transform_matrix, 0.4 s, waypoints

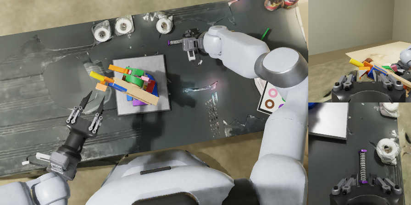R 575 -201 19, 38 24 -89, 92 -2 38, 30. L 344 125 381, 83 -52 -23, -53 -85 -1, 39. Camera 118 1 1500, 16 -3 -99, -18 -98 0
right matrix: -0.074 0.923 0.377 0.575 0.970 -0.022 0.243 -0.201 0.233 0.384 -0.894 0.019; gripper: 0.030
left matrix: 0.190 -0.531 0.826 0.344 -0.127 -0.847 -0.515 0.125 0.974 -0.007 -0.228 0.381; gripper: 0.039

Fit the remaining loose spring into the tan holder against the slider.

right matrix: -0.072 0.925 0.374 0.574 0.969 -0.025 0.248 -0.200 0.238 0.380 -0.894 0.016; gripper: 0.000
left matrix: 0.190 -0.530 0.827 0.343 -0.127 -0.848 -0.514 0.125 0.974 -0.008 -0.228 0.381; gripper: 0.038
